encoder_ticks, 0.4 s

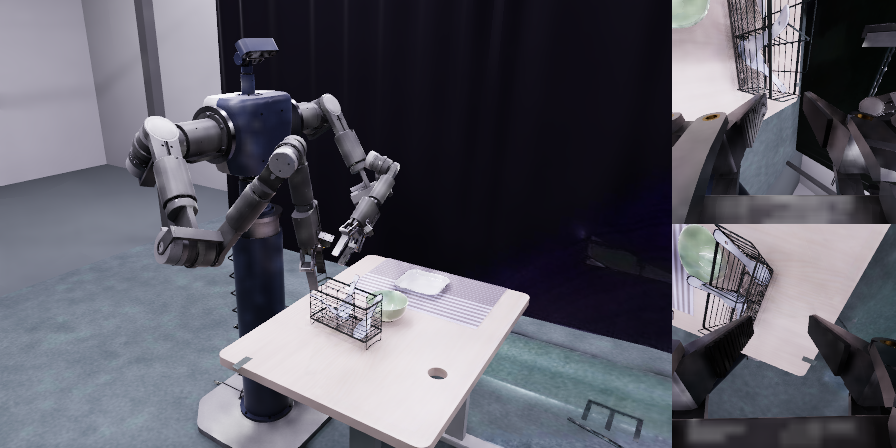R joints -41 67 84 -95 47 135 3, 507 -336 227, 4 18 -98, 34 -93 -16, 60. L joints -123 -93 145 -99 -54 71 -65, 423 -111 182, -8 -80 -60, -1 -60 80, 42. Camera 1173 -1250 781, -52 78 -34, 83 56 0
1579,2806,3000,966,2578,3581,2084,60,650,995,3696,918,1436,2858,1310,42

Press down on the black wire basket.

1576,2805,3000,965,2578,3580,2085,62,708,1016,3686,971,1353,2687,1477,44
